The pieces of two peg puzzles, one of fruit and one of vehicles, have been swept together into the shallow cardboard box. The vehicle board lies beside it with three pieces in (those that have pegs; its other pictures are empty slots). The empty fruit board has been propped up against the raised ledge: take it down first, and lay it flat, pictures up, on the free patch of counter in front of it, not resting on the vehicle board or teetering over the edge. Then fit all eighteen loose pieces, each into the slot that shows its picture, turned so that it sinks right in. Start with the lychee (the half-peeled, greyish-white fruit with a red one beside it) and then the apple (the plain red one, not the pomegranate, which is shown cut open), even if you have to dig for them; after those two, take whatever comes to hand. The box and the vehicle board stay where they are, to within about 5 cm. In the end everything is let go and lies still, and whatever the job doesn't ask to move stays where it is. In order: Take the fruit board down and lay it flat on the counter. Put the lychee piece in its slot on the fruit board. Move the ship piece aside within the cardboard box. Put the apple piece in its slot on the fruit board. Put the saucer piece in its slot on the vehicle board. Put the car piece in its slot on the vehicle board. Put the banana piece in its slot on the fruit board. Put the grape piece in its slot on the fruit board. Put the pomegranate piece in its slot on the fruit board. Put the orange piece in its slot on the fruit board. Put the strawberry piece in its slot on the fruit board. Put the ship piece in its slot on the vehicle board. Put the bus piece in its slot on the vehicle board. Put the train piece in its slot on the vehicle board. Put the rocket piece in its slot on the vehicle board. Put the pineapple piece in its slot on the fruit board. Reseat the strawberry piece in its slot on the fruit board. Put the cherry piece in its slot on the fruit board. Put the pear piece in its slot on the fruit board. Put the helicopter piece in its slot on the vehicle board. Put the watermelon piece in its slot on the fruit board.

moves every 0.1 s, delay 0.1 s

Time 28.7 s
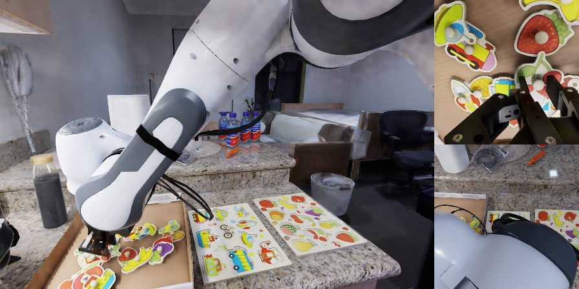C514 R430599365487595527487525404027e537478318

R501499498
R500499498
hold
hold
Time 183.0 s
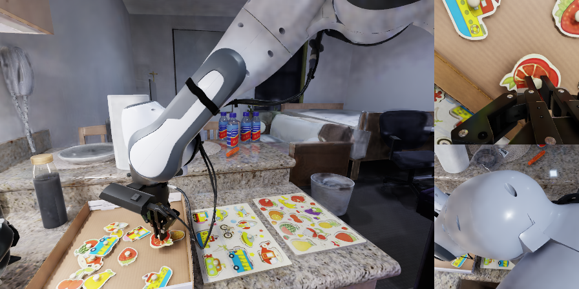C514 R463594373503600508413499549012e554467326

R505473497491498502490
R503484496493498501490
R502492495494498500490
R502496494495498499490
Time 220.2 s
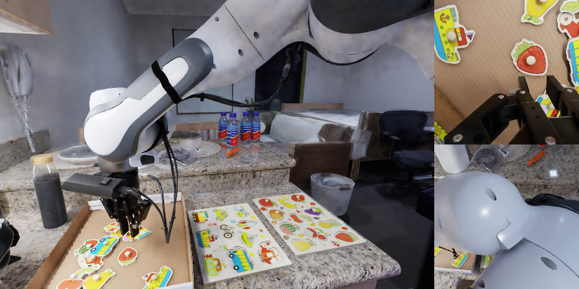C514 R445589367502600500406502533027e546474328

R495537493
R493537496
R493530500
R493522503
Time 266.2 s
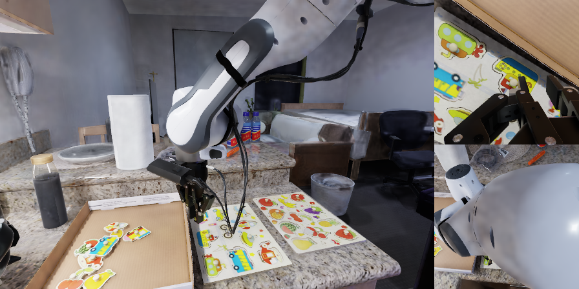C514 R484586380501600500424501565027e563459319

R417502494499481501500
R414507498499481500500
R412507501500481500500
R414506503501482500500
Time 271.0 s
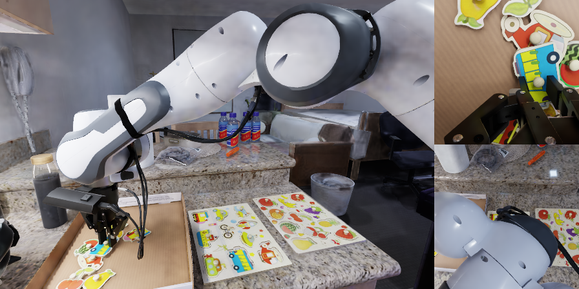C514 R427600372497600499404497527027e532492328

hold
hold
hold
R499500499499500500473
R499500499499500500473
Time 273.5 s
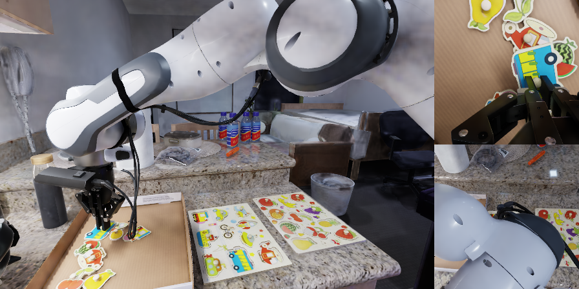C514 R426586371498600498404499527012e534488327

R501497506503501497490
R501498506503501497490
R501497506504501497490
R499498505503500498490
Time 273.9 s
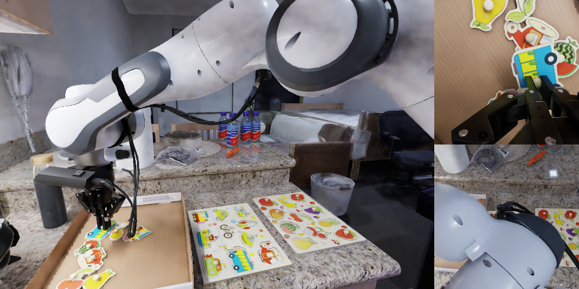C514 R427586371499600499404500527012e534488326

R498500503
R498501502
R499502502
R499502502
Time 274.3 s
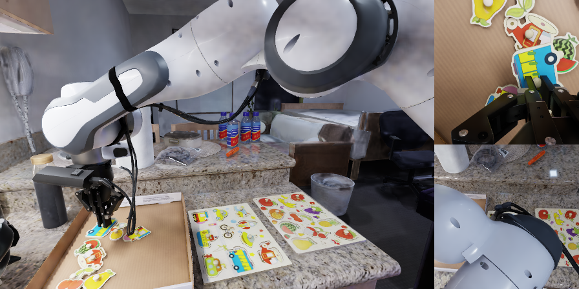C514 R427585372501600501404501527012e533488326

hold
hold
hold
hold
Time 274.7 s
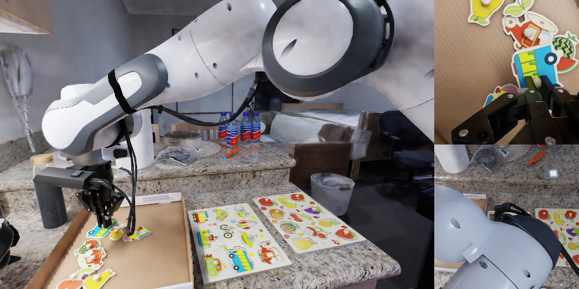C514 R427586373501600501404501527012e533488326

hold
R507500498
R514500498500499500490
R533500495500497500490
R552499493500495500490
R573496491500492500490
R589494488500491500490
R600492484500490501490
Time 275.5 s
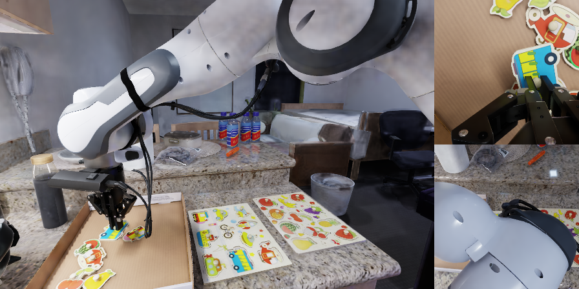C514 R437588373503600501403502524012e538481325

R605492480500489501490
R607493477500489501490
R606494475500489502490
R605496475500489502490
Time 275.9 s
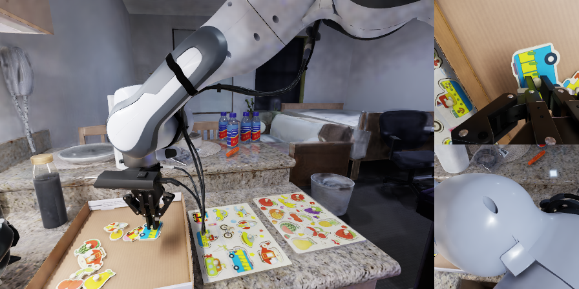C514 R462587371505600501401505515012e553466321

R604497475500489502490
R602500476500489503490
R600503476500490503490
R592509478500491503490
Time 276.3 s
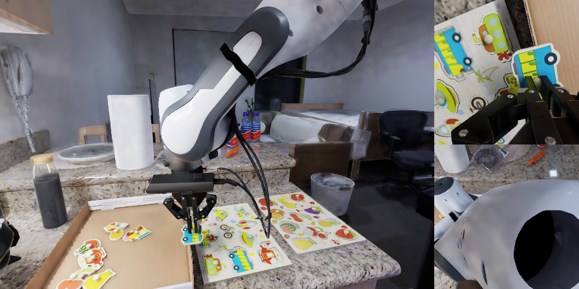C514 R489587368506600501400506505012e568456314

R584515479500492503490
R563522482500494504490
R547527484500495504490
R528524488500496504490
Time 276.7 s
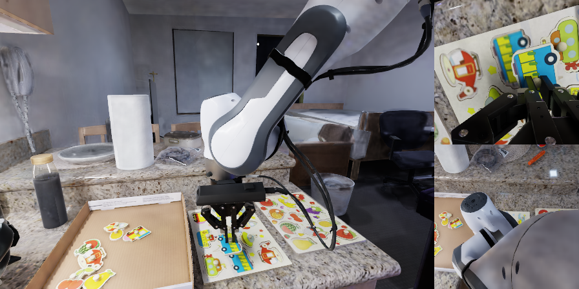C514 R510592364507600501400507499012e578451309

R517520491500497503490
R510512494500498503490
R507508496500499503490
R506505497501499503490
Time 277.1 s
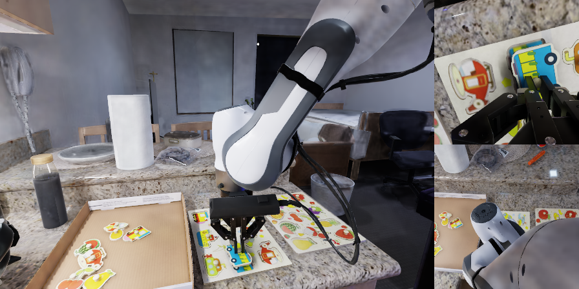C514 R514597362506600500400506497012e578451309

R506504497501499503490
R507504497
R507504497
R507503497
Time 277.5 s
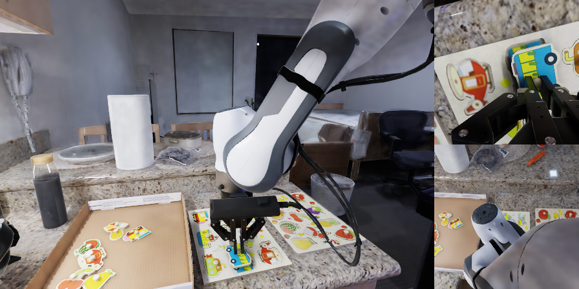C514 R514598362505600501400505497012e578451309

R505500497
R502498498
R500496498
R499496498
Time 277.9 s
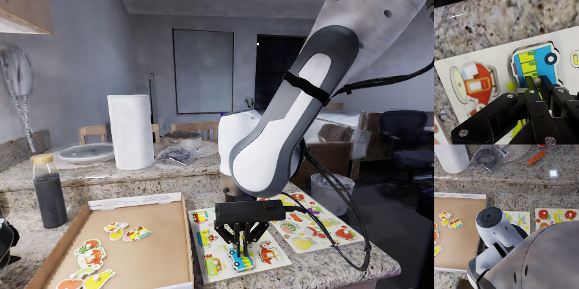C514 R516599362504600501400504496012e578451309

R499497498
R500498498
R500500499
hold
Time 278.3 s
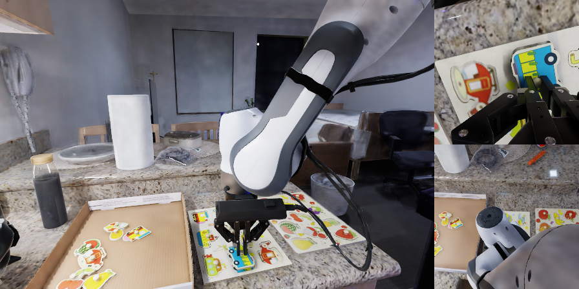C514 R516598362503600502400503496012e579451308

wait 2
R500503500
R501505501499501498490
R501505501
R500505501
R500504501
R499504500
R499504501
R499504501
R499503501
R498502502
R498501502
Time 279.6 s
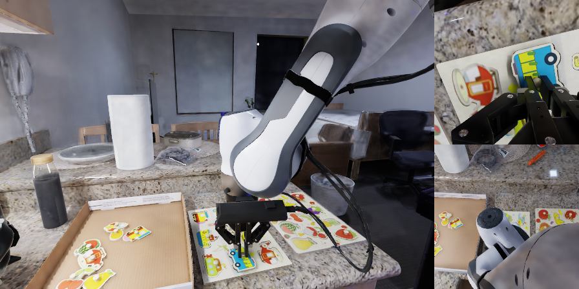C514 R517599361504600501400504496012e578451309

R498500502
hold
hold
hold
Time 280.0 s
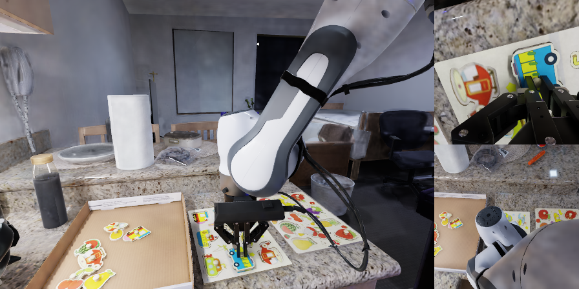C514 R516599362504600500400504497012e577452310

hold
hold
R501502500
R501505500
R501506500
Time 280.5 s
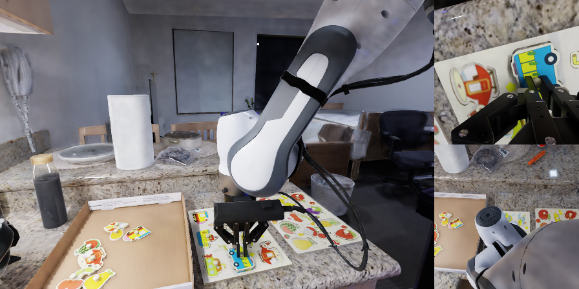C514 R516599362505600501400505497012e577452310

R501505500
R500503501
R499502501
R499501501
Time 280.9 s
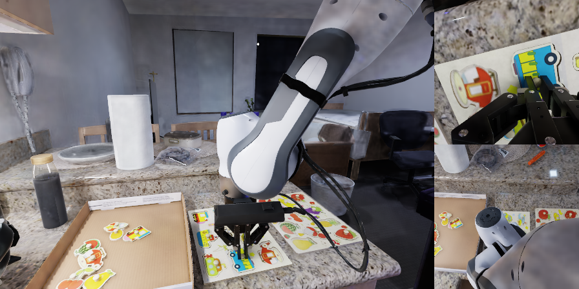C514 R516600361506600500400506497012e577452310

R499501501
R499501501
R499501501
R499501501
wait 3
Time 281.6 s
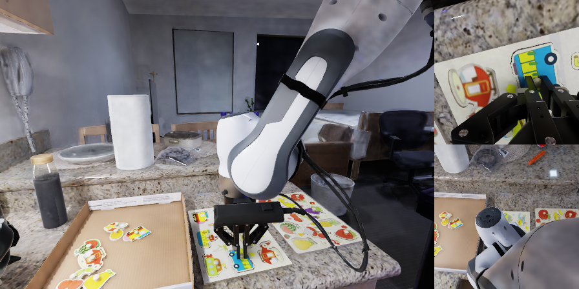C514 R516600362505600501400505497012e577452310

hold
hold
R501501500500500500515
R501501500500500500515
R501501500500500500515
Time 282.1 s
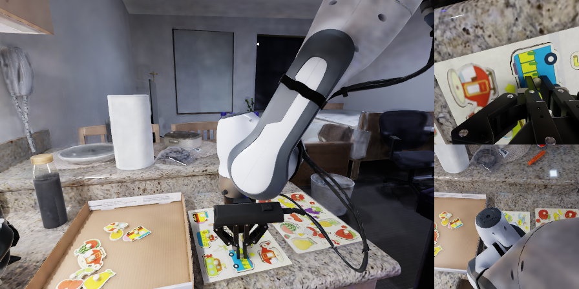C514 R516601362505600501400505497016e577452310

R501500500500500500506
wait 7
R501492500
R501485500
R497474501
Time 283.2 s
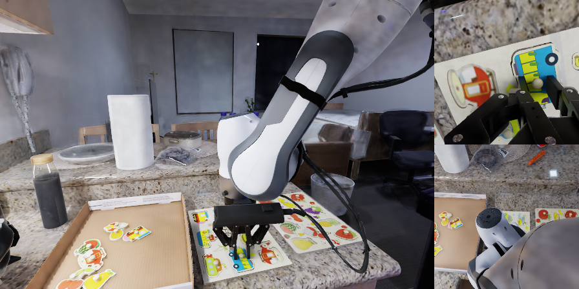C514 R516601362504600501400504497027e577452310

R495465501500499499500
R480462505499496499500
R464463509498494499500
R443470513498491500500
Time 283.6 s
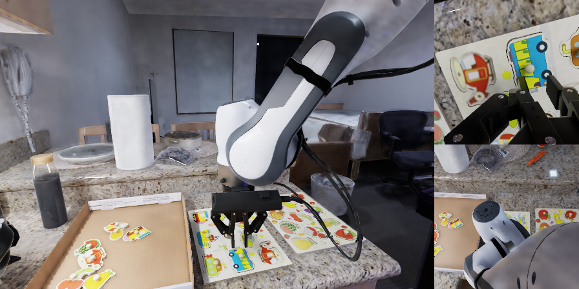C514 R513593364504600503400504497027e580451307

R429479517497489500500
R419491519496488499500
R414501522495488499500
R411508524495488499500
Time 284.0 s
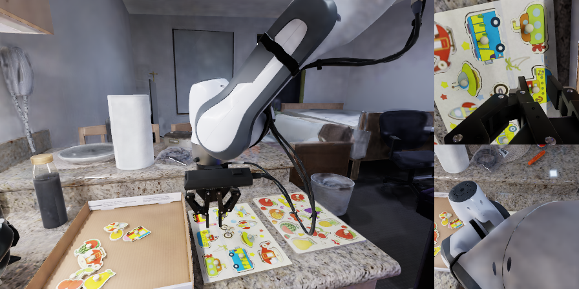C514 R495583370501600505401501488027e575452310

R409512526495487498500
R409514526495487498500
R408514527496487498500
R413514525496487499500
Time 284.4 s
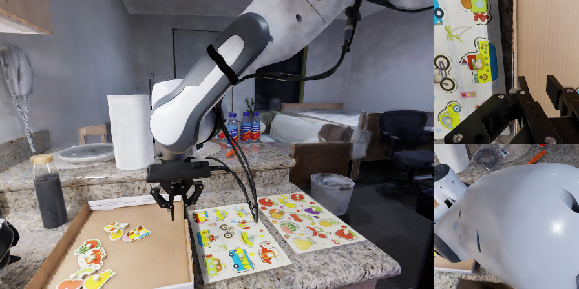C514 R472584378499600504403500478027e561461320

R417513524497488499500
R429512520497489499500
R438510516497491498500
R453509510497492498500
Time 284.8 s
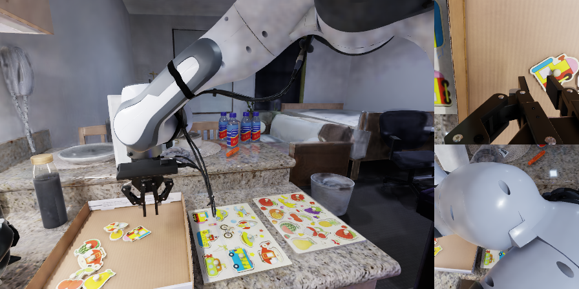C514 R451585386498600503405499469027e548473329

R463507506497494498500
R475506501497495498500
R484505498497496499500
R489504495497496499500
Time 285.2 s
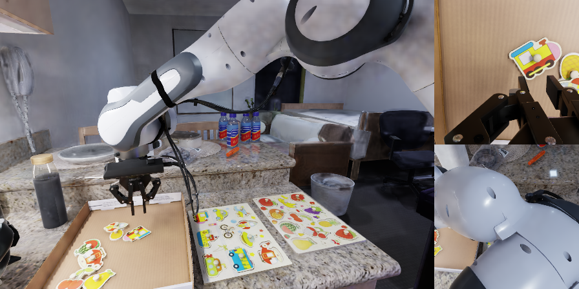C514 R442587389498600503406500466027e542481332

R492503494497497498500
R493503493497497498500
R494503493497497498500
R494503494498497499500
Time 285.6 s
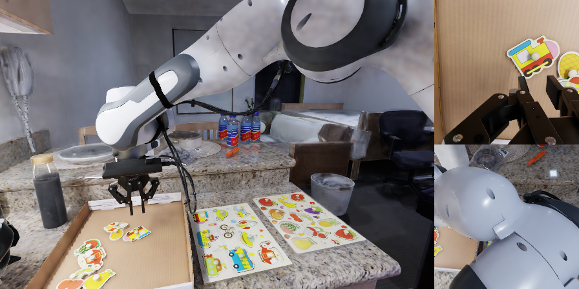C514 R442587389499600502406500465027e541482332

R495503496
R497502497
hold
hold
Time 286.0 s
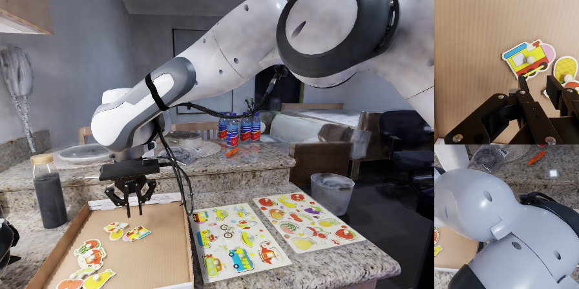C514 R440588388500600501407500462027e540484333

hold
hold
hold
hold
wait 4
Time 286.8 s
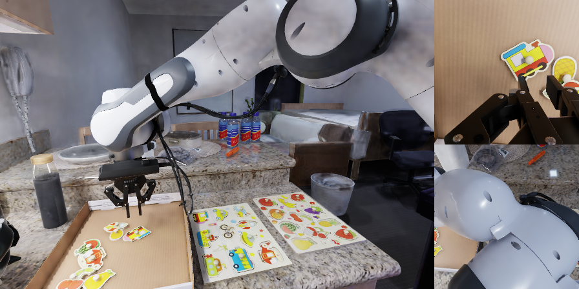C514 R440588388500600501407500463027e540484333

R503504498
R504509495
R505521492
R506530490499500499500
R503534492
R500534495
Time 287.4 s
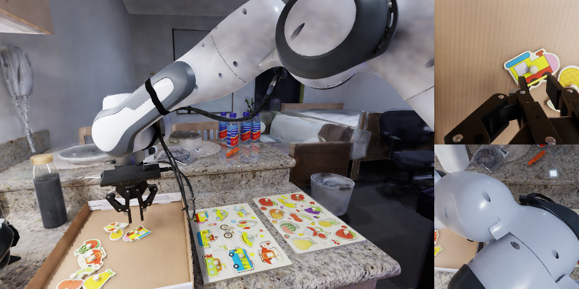C514 R442592386502600499407501462027e540485333

R498527498
R497520500
R497511501502501502500
R497506502502501502500
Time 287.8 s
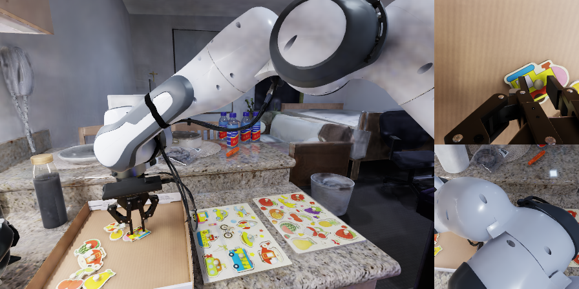C514 R442599384503600498408502462027e538487334

R497504502502501502500
R497504502502501502500
R497504502502501502500
R497504501502501502500
R499504501
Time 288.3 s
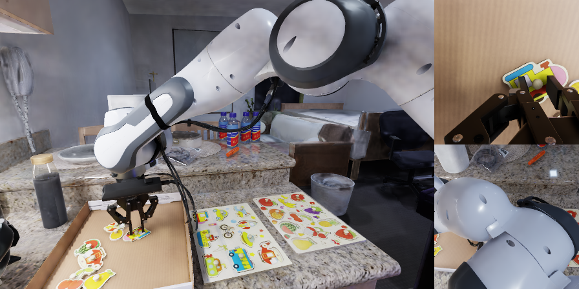C514 R442600384501600498408501462027e538487334

R500503501
hold
hold
hold
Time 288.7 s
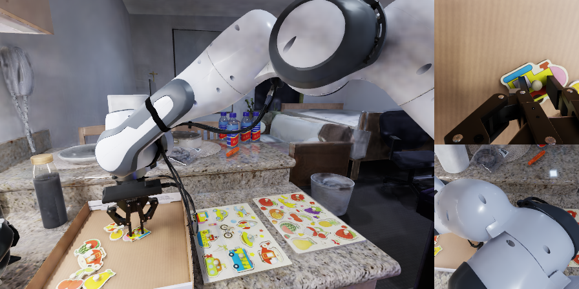C514 R441601384500600499407500462027e538487334

hold
hold
hold
hold
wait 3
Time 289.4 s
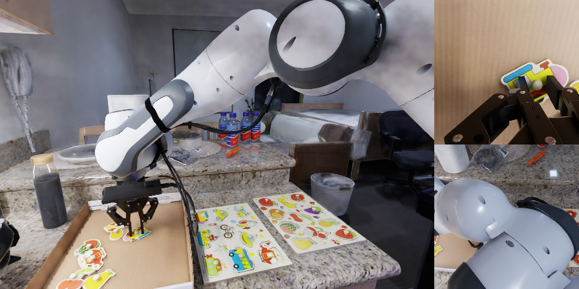C514 R441601385500600499407500463027e538487334

R501499500500500500473
R501499500500500500473
R501499500500500500476
R501499500500500500487
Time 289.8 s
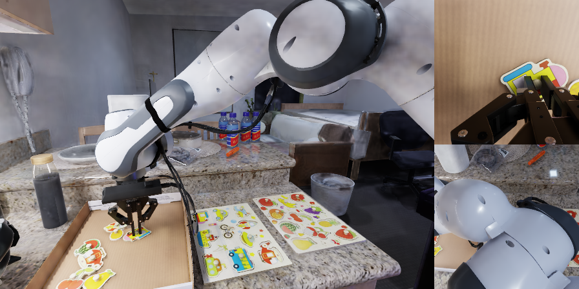C514 R441601385500600500407500463012e538487334

R501499499500500500488
R501500499500500500488
R501500499500500500488
hold
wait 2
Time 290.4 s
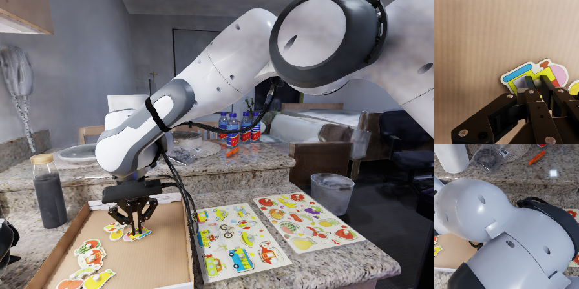C514 R442601385501600500407500463012e538487333

hold
R499496500
R499493500
R500483500
R500474500
R501466499
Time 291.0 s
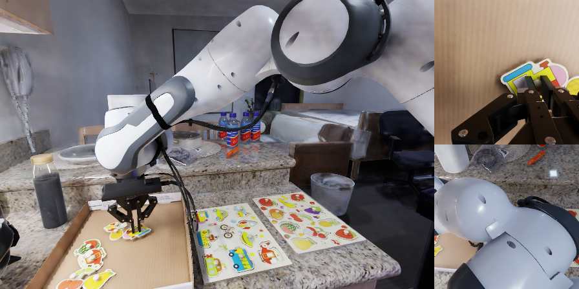C514 R441598385499600501407500463012e539486333

R503461497
R504466496498500498490
R504474495497500498490
R503486495497500498490
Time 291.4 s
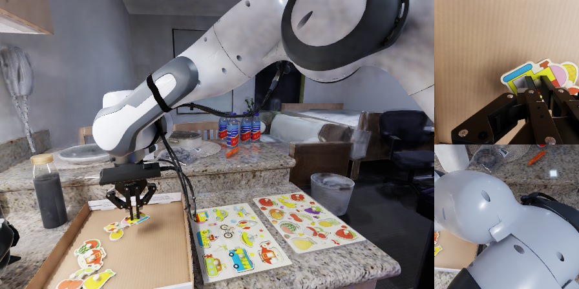C514 R441588386499600502407500463012e541482331

R501495495497500498490
R500500495497500499490
R500501495497500499490
R500501495497500499490
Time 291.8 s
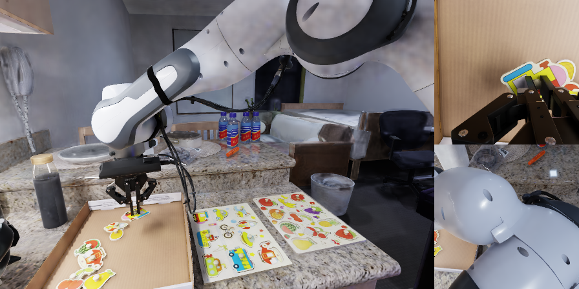C514 R442585386499600502407500463012e542480331

R500501495497500499490
R499501496497500499490
R498501497
R497500499
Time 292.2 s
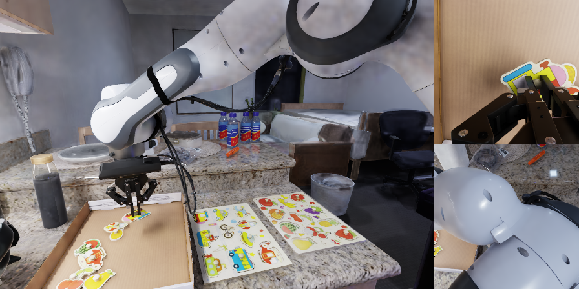C514 R442586385501600501407501463012e542480331

R496500501
R497500502
R497501502
R498502502
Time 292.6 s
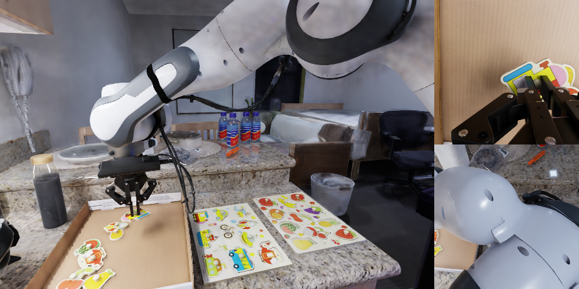C514 R442585384501600500407501463012e542481331

R498503501
R499502500
hold
hold
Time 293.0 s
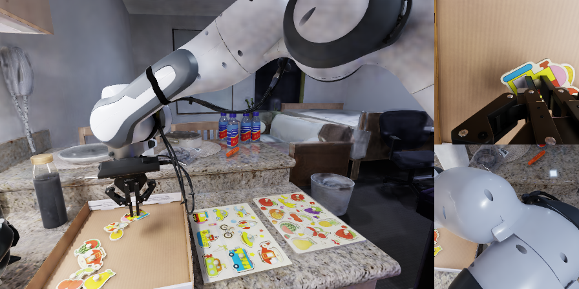C514 R442586385501600499407500463012e542482332

hold
hold
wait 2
R505499502500497500490
R510499504500495500490
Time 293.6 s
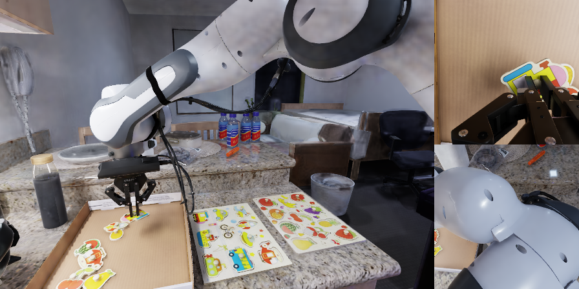C514 R441586385501600499407500462012e542482332

R524499511500487500490
R537499515500481500490
R552499520500473499490
R561497523501469500490
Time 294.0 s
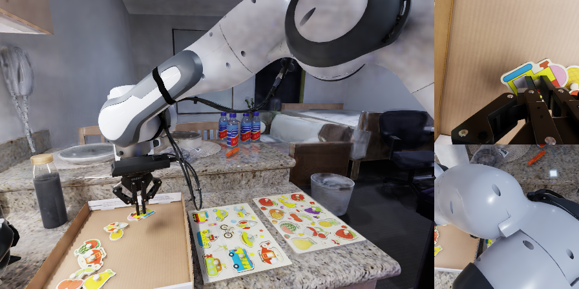C514 R446586389501600498413500450012e544480333

R566496524502466500490
R569496523502464500490
R568496521503464500490
R567497520503464500490
